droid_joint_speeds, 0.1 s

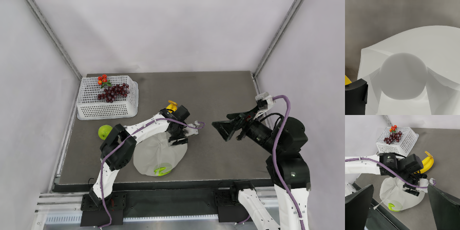R joints 4 42 71 -39 -35 19, 204 -187 409, 77 63 -14, 52 -74 -43, 87. L joints -48 124 95 -48 9 36, 287 -23 32, 1 -27 -96, -100 -9 1, 62. Camera -90 -1 969, 49 -2 -87, -3 -100 1

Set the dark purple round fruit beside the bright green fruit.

[0.00, 0.00, 0.00, 0.00, 0.00, 0.00, 0.00, 0.06, -0.79, -0.14, 0.07, -0.03, -0.06, 0.74]
